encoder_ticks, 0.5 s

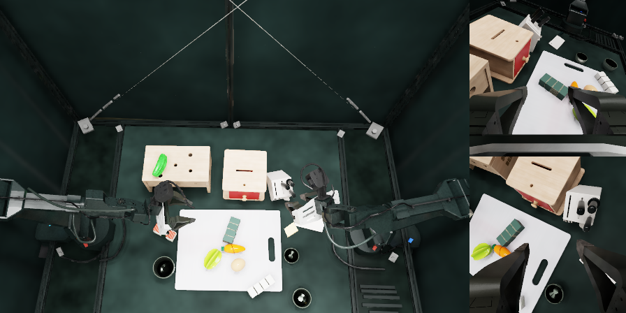R joints 11 -35 34 -35 69 83, 48 -194 229, 45 53 -72, 51 -81 -28, 55. L joints 6 -34 60 62 2 -80, 31 125 161, 10 -88 -46, -94 -24 25, 55. Camera -293 -18 1300, 41 1 -91, 2 -100 0
2172,1649,2432,1649,2829,2990,55,2112,1661,2734,2755,2074,1134,55

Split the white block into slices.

2174,1696,2337,1746,2953,3015,55,2036,1820,2530,2678,2227,1153,55
